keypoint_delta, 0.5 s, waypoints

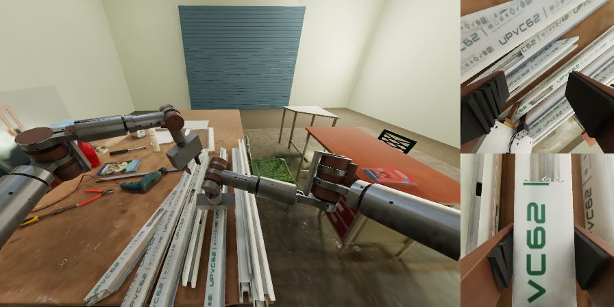R -52 557 487, 2 86 50, 100 -2 -1, 40. L -174 416 599, 13 96 25, 56 -28 78, 56. Base. Camera 607, 0 50 87, 100 0 0

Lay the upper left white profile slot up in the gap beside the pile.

R501519500540499499460501499 L484493511486515485494499464 B500500500
